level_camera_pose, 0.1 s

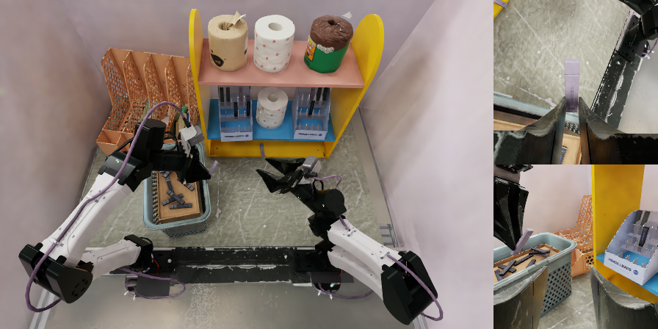R 77 670 394, -76 -40 52, 53 7 84, 46. L -94 684 374, 86 46 23, 41 -33 -85, 13. Camera 951, 3 86 51, 100 -3 0
R519667349424460552553507584046 L476671343586546523541467415013

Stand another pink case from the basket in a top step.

R515663340418456537539505592046 L482666342595531511520474406000
